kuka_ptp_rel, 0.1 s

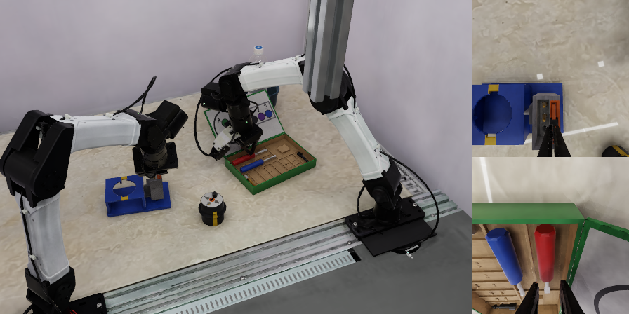R joints 39 127 105 -72 12 -62, 340 -168 46, 5 -21 -98, 98 20 1, 23. L joints -55 99 72 -39 -22 -41, 279 105 109, 51 -9 -85, -17 -99 0, 0. Camera -643 245 909, 72 -27 -64, -36 -93 -1

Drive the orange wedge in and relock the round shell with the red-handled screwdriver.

R: PTP_REL {A1 0.01, A2 0.06, A3 -0.55, A4 0.64, A5 0.00, A6 0.02}
R: GRIP(22.3)
L: PTP_REL {A1 0.14, A2 -0.35, A3 0.04, A4 0.10, A5 0.28, A6 0.18}
